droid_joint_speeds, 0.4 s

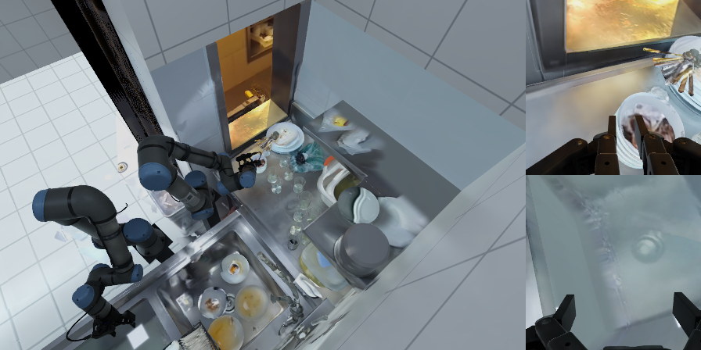R joints -132 -93 -147 -5 103 -12, 263 -515 428, 45 -10 -89, -44 -89 -12, 88. L joints -33 -75 -150 -27 137 -88, 122 485 527, -50 58 -65, 55 79 27, 19. Camera 755 -151 1900, -33 39 -86, 75 66 1

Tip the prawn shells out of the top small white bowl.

[0.00, 0.00, 0.00, 0.00, 0.00, 0.00, 0.00, 0.03, -0.04, -0.02, 0.10, 0.00, 0.05, 0.78]
